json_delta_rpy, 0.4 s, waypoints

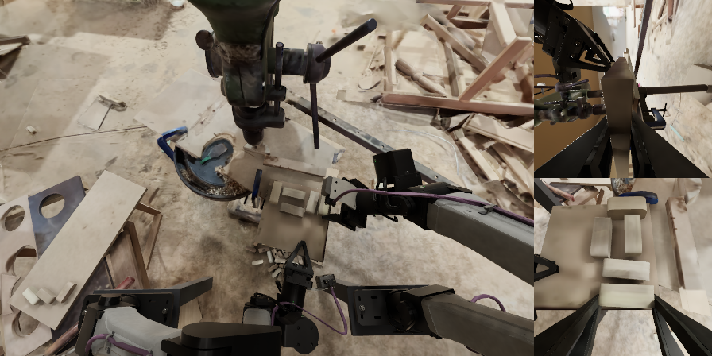R 235 -173 52, 13 59 -80, 96 -26 -4, 62. L 135 -97 27, 97 -25 -4, -4 2 -100, 18. Camera 107 -3 612, 35 -1 -94, -1 -100 1

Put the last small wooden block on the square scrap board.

{"right": {"position": {"x": 0.1, "y": 1.9, "z": 0.9}, "rotation": {"roll": 0.9, "pitch": 0.3, "yaw": 0.4}, "grip": 0.23}, "left": {"grip": 0.00}}
